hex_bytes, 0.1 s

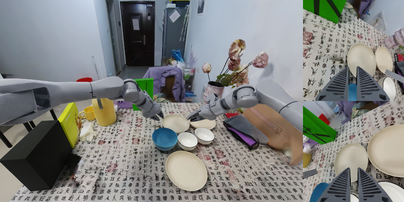R 250 495 617, -44 76 48, 87 49 2, 21. L 57 487 617, 44 79 43, 86 -51 4, 21. Base. Camera 604, 0 51 86, 100 0 0

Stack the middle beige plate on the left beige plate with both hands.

85880E86E8068077FBD098547ED87580080F7FCD15800800800
